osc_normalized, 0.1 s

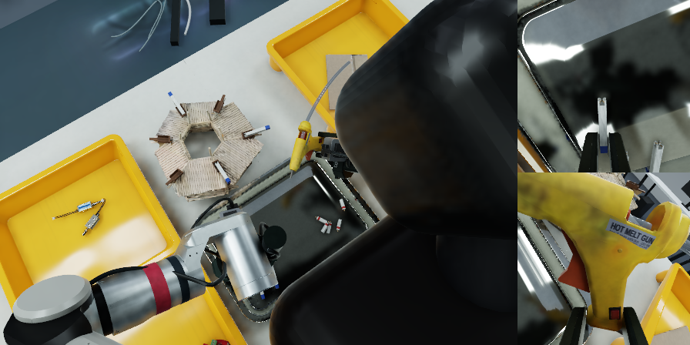R 302 -155 86, 74 40 -54, 66 -60 46, 29. L 198 119 19, 7 -2 -100, -32 -95 0, 6. Camera 89 156 891, 28 -19 -94, -57 -82 0

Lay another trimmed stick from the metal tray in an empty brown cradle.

[0.000, 0.000, 0.000, 0.000, 0.000, 0.000, 1.00, 0.000, -0.002, 0.035, 0.000, 0.000, 0.000, 1.00]
